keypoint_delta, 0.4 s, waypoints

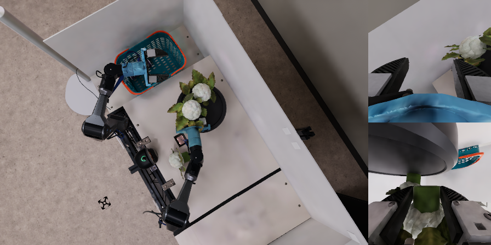R 35 1223 176, -9 41 91, -99 0 -10, 57. L -77 1100 374, 96 21 20, 9 45 -89, 77. Camera 1597, 0 99 10, 100 0 0

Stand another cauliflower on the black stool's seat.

R498531502459505493542503502 L500500500500502496500498504
